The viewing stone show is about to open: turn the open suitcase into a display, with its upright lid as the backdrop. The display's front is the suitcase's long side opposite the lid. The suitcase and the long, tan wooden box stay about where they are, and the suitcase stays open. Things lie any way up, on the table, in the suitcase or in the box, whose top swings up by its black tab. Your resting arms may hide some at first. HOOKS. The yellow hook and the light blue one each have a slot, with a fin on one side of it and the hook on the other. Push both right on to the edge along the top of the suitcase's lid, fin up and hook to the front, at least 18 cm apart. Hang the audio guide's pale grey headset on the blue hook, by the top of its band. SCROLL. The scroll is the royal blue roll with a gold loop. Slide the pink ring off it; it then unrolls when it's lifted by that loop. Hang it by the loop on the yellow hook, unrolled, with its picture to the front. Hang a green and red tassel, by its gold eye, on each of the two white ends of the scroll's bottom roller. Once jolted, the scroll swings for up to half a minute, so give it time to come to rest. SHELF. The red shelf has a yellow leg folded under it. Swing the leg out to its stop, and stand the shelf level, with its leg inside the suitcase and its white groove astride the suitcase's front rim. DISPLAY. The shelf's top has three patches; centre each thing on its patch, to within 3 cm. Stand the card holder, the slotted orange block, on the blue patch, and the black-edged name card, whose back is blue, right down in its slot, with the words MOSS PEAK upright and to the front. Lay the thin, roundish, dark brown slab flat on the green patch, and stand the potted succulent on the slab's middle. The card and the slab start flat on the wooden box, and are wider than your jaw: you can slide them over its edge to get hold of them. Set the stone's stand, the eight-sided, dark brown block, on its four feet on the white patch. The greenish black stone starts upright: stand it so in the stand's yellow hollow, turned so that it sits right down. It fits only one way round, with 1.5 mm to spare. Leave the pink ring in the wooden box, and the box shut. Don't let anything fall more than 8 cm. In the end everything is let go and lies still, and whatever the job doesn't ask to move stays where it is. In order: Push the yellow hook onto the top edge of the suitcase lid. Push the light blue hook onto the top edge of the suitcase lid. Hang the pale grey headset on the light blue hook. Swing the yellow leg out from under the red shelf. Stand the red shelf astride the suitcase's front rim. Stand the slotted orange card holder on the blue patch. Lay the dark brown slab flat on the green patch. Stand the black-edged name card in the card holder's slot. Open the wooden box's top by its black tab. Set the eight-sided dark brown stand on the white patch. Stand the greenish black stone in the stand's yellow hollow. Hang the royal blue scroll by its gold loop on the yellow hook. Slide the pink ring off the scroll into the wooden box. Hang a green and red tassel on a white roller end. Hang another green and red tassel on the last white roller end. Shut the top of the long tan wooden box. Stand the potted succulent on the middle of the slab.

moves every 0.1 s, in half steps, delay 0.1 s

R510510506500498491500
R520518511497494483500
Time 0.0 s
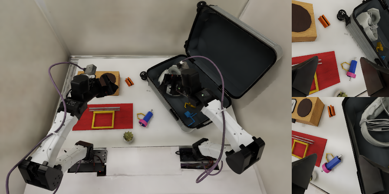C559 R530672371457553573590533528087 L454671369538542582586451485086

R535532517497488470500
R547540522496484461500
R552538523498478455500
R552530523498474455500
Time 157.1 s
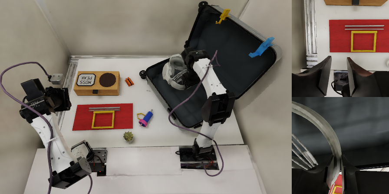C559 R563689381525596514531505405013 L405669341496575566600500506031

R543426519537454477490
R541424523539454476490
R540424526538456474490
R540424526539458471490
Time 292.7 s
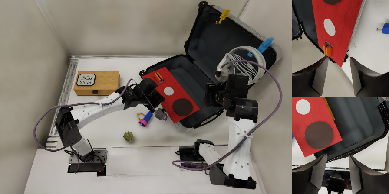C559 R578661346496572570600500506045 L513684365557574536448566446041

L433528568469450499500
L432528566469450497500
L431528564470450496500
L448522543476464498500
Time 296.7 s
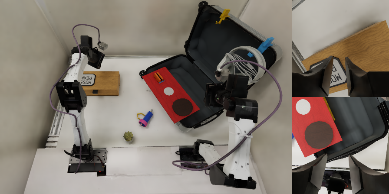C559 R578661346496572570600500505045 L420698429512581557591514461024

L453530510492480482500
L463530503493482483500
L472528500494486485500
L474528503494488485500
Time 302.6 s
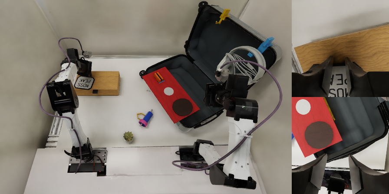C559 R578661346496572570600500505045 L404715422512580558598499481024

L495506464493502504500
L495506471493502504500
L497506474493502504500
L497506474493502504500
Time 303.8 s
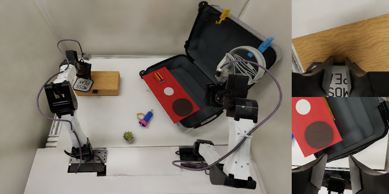C559 R578661346496572570600500505045 L404715418512581557598500479024

L498504497
L498504497
L498504497
L499504498
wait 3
L502498508
L508494514
L509490520
L512486530
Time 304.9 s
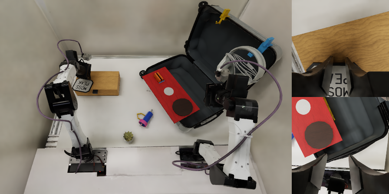C559 R578661346496572570600500505045 L403715416511583554598500480024

L514486538
L514486540510504497500
L514466540512504498500
L515446540512504498500
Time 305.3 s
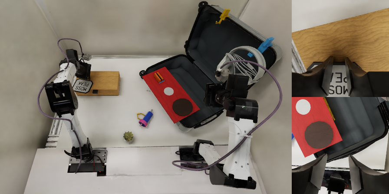C559 R578661346496572570600500505045 L403715416510586550598500481024

L516426541514504497500
L516412544519504496500
L517428543519504496500
L518452540517504497500
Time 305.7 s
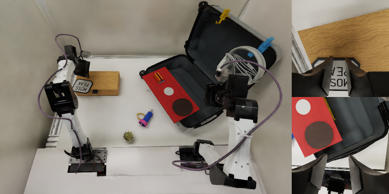C559 R578661346496572570600500505045 L402707416509586550598500481024

L519468538516504496500
L519470542519504496500
L517468546520504495500
L519466549521504497500
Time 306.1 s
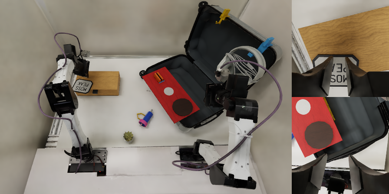C559 R578661346496572570600500505045 L402707415509587548598500481024

L513468548521504497500
L512474541519504496500
L510488529513502495500
L505496518507502496500
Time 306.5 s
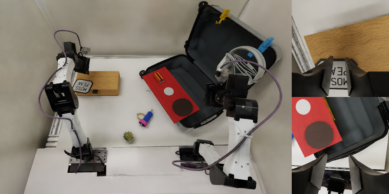C559 R578661346496572570600500505045 L404703420510583555598501480024

L502500508
hold
hold
hold
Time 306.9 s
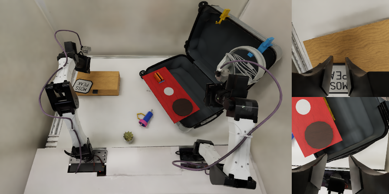C559 R578661346496572570600500505045 L405703421512582556598500479024

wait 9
L495496496502502508500
L493492492506506515500
L490486487511512528500
L488478484517516539500
L487458485525520548504
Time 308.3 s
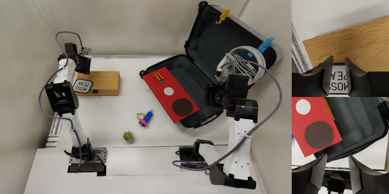C559 R578661346496572570600500505045 L403706419509583555597506476024

L485442490531520551500
L484440493533522555505
L482446492532520556500
L478452489530518557500
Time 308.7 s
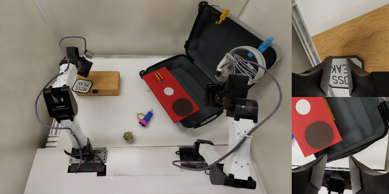C559 R578661346496572570600500505045 L403701415499577564590528467029

L479454487527516556500
L478452485528514558500
L478448482530514557500
L478446478531512558506
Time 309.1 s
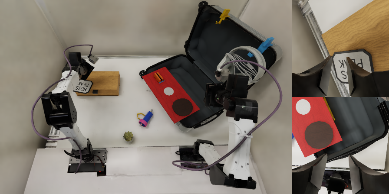C559 R578661346496572570600500505045 L401699411489570571578551462029

L482444476531510558506
L482444473529508559506
L483444470529508559500
L483450461528506558500
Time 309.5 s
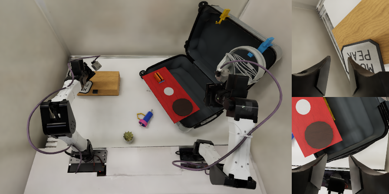C559 R578661346496572570600500505045 L400695406479559578560571463036

L484454456528504558500
L489466449525504557500
L492476445523504556500
L497500442517506550500
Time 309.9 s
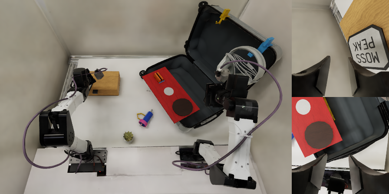C559 R578661346496572570600500505045 L400695398471547583538586465036

L502516446510508542500
L503522452506508535500
L502506471508504526500
L502504478508502518500
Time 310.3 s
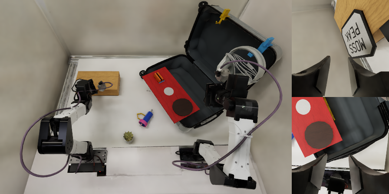C559 R578661346496572570600500505045 L401702389470544585522590462036

L502504483507502512500
L504512479503502510500
L504518479500502509500
L506514483502502508500
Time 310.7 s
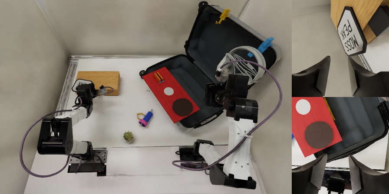C559 R578661346496572570600500505045 L402705388470543585517590461036

L505510484503502505500
L506510485501500506500
L506512485
L506512485500502504500
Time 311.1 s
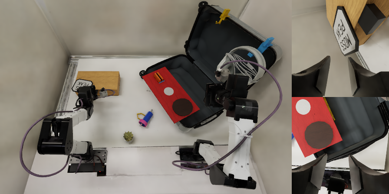C559 R578661346496572570600500505045 L403707386471543585516590460036

L503516485
L499512487
L501506490
L501504493
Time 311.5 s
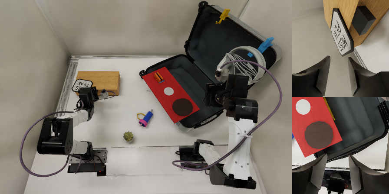C559 R578661346496572570600500505045 L403708385471544585515590459036

L501504493
L501504493
L501506493
L501504493
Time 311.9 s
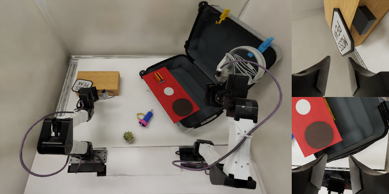C559 R578661346496572570600500505045 L403709385471543585514590459036

L500500496
L496498498
L496496498
hold
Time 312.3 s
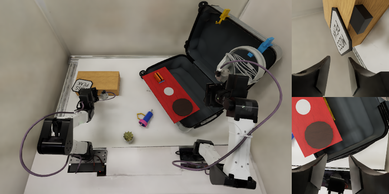C559 R578661346496572570600500505045 L403709385471543586514590460036

hold
hold
hold
hold
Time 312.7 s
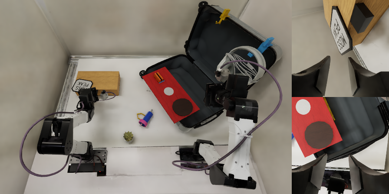C559 R578661346496572570600500505045 L403709384470543585514590460036

L496508500
L490516503
L485526511500498500500
L482536517
L482536524
L484528528
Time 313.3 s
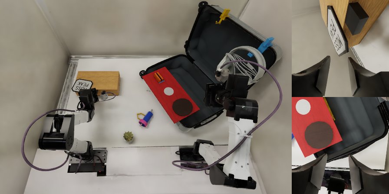C559 R578661346496572570600500505045 L401714385468544584514590458036

L487516535
L488508544504504500500
L492500539506504499500
L496488537508504498500
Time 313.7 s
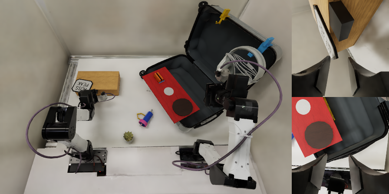C559 R578661346496572570600500505045 L399718387467545583513589456036

L500474528508504498500
L499468526508504498500
L498456524505504497492
L498446522505504497492
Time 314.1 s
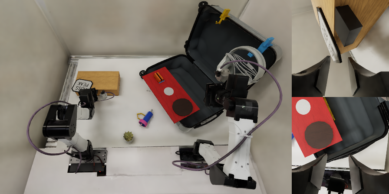C559 R578661346496572570600500505045 L399716389468544584513590458035

L497438520503504498488
L496440518501504497493
L497448515498504497495
L496454514
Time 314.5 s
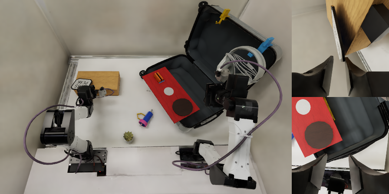C559 R578661346496572570600500505045 L399707391468541585513591461023

L497470511
L499482510
L499494507
L499494507
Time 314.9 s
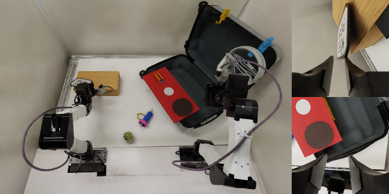C559 R578661346496572570600500505045 L398705391468542585513591460023

L500488512501502497477
L500486512501502497477
L500486512502502499487
L499490507
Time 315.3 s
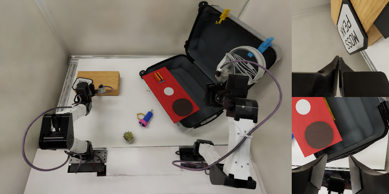C559 R578661346496572570600500505045 L398703392469543585513590460000

hold
hold
hold
hold
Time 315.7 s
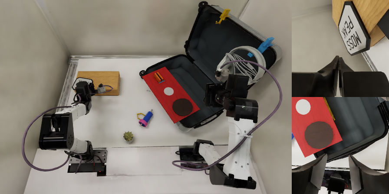C559 R578661346496572570600500505045 L398704392469543585513590459000

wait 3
L506492490502500499514
L511488480502502499511
L517486465502504499520
L523498455497506499509
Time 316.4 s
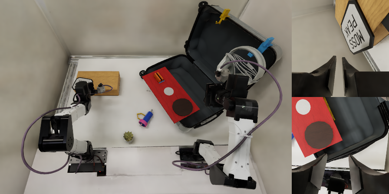C559 R578661346496572570600500505045 L398698391469539587513592463013

L525534456493514499517
L525568463487524501511
L526586476485530502518
L525578488489532501511
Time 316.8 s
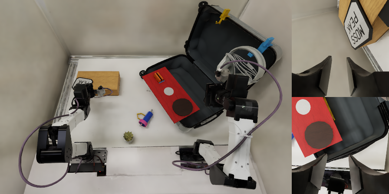C559 R578661346496572570600500505045 L401702385476541588510591460033

L524558498497530499508
L523544503500524500500
L519542501497522499500
L518538499498520501500
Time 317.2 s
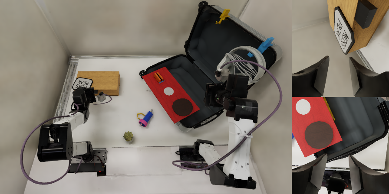C559 R578661346496572570600500505045 L403706386486542590505591459041

L516540496497518499500
L517548493496518500500
L517550493495518498500
L515548494496516500500
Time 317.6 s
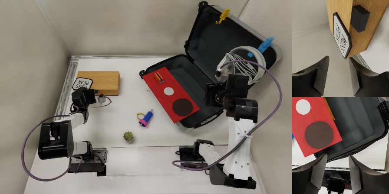C559 R578661346496572570600500505045 L404708386492541591502591459041

L514540492496514498500
L514532492497510499500
L511526491496506498500
L508528491495504498500
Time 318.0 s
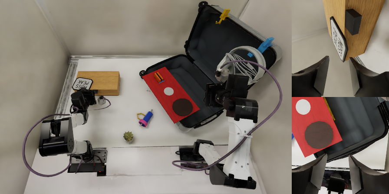C559 R578661346496572570600500505045 L405710387496540592500592460041

L507532489495504498500
L507532489495504498500
L507530489495502498500
L503518494
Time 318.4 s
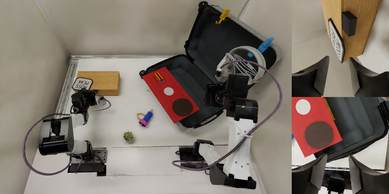C559 R578661346496572570600500505045 L405713385497542591500591458041

hold
hold
hold
hold
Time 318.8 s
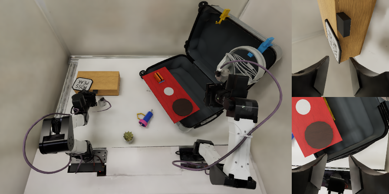C559 R578661346496572570600500505045 L405713385497542591500591458041

hold
L503504505
L506506510497502499500
L506508522
L503504530
L502492531
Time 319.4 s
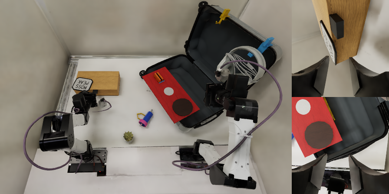C559 R578661346496572570600500505045 L406718385497546589501589454041

L500480537510500501500
L500474537510500501500
L501478538510500501500
L500478537507500501500
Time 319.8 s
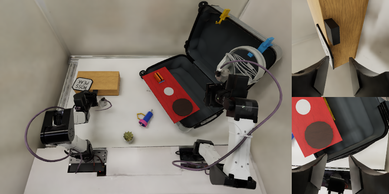C559 R578661346496572570600500505045 L406719388498546589500589454041

L499480535507500501500
L499480535507498501500
L500482532507498501500
L499480526507498501500
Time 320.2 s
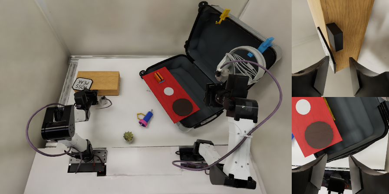C559 R578661346496572570600500505045 L406719391499546589500589454041

L496478521507498501500
L496476518507498501500
L498478517507498501500
L498478517507498501500
